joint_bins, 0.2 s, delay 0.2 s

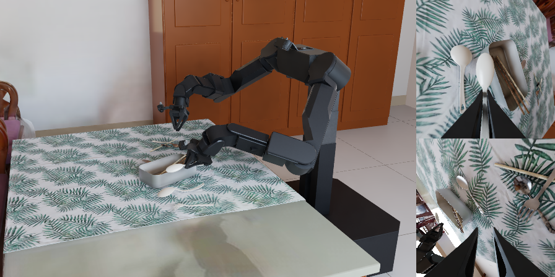R joints -44 39 39 -98 -108 -70 49, 488 -213 113, 31 46 -83, -51 -66 -55, 27. L joints 38 -26 -34 87 66 34 -60, 560 159 94, 50 -43 -75, 0 -87 49, 8. Camera 1042 1681 782, -33 -88 -34, -94 35 0

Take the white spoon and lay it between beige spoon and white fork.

110 127 152 141 136 113 133 69 136 123 113 118 110 128 124 0
